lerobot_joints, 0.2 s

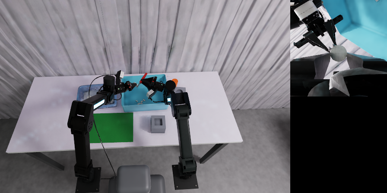R joints 4 151 92 78 -66 -74, 545 -43 205, 30 94 13, 8 12 -99, 20. L joints -15 122 77 16 38 -32, 512 12 208, 52 -78 -35, 37 57 -73, 35. Camera -165 -30 1096, 55 -3 -83, -3 -100 1
{"right_j1.pos": 4.0, "right_j2.pos": 151.5, "right_j3.pos": 92.0, "right_j4.pos": 78.2, "right_j5.pos": -65.9, "right_j6.pos": -74.2, "right_grip.pos": 23, "left_j1.pos": -14.6, "left_j2.pos": 121.7, "left_j3.pos": 77.2, "left_j4.pos": 16.2, "left_j5.pos": 38.4, "left_j6.pos": -32.5, "left_grip.pos": 41}

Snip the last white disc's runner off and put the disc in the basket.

{"right_j1.pos": 4.0, "right_j2.pos": 151.4, "right_j3.pos": 91.9, "right_j4.pos": 78.1, "right_j5.pos": -65.9, "right_j6.pos": -74.2, "right_grip.pos": 41, "left_j1.pos": -14.2, "left_j2.pos": 120.0, "left_j3.pos": 74.8, "left_j4.pos": 16.9, "left_j5.pos": 38.8, "left_j6.pos": -32.2, "left_grip.pos": 0}
